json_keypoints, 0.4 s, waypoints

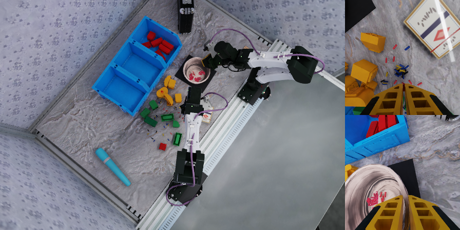R 274 -237 65, 67 19 -72, -6 -95 -30, 6. L 171 22 78, 11 -18 -98, -91 38 -17, 2. Camera 87 285 1290, 11 -16 -98, -79 -61 1
{"right": {"points": [192.8, -259.5, 151.0, 274.3, -224.8, 69.0, 272.7, -249.7, 61.1]}, "left": {"points": [158.0, 43.3, 195.7, 161.1, 26.1, 76.4, 181.3, 17.6, 80.3]}}

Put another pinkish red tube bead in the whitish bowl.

{"right": {"points": [192.8, -259.5, 151.1, 274.2, -226.9, 68.4, 272.9, -247.5, 61.9]}, "left": {"points": [195.6, -13.9, 207.9, 200.0, -43.4, 91.2, 219.8, -41.8, 93.3]}}
